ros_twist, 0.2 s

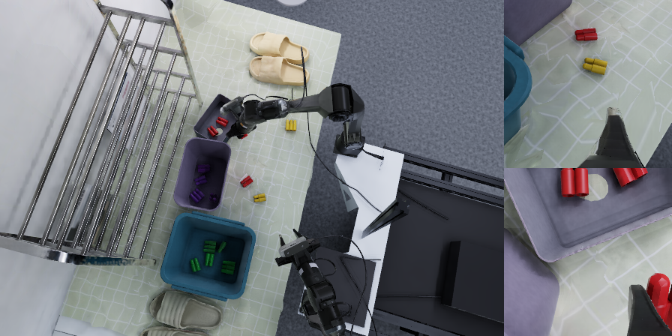R 391 -213 109, 18 -5 -98, -63 -77 -8, 27. L 146 112 178, 50 -64 -58, -77 -64 5, 43. Camera 239 219 1309, 6 -25 -97, -97 -26 0

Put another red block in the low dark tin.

right_twist: {linear: {x: 0.173, y: -0.108, z: -0.004}, angular: {x: -0.24, y: -0.11, z: 0.56}}
right_gripper: {position: 0.000}
left_twist: {linear: {x: 0.000, y: 0.000, z: 0.000}, angular: {x: 0.00, y: 0.00, z: 0.00}}
left_gripper: {position: 0.043}
